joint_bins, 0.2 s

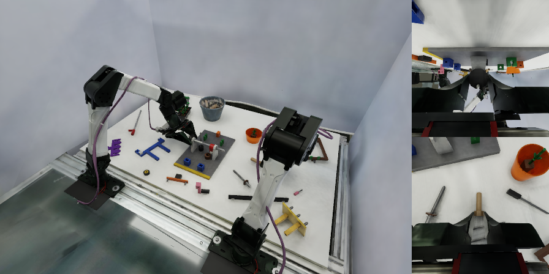R joints -11 115 71 -41 -55 -84, 383 -255 31, 21 79 -57, 97 -24 2, 23. L joints -19 110 73 -44 29 -110, 334 75 67, -1 -51 -86, 100 -1 -1, 46. Camera -290 -340 692, 68 37 -63, 47 -88 -1

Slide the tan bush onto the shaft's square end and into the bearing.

132 110 108 153 124 122 0 128 128 128 128 128 128 3
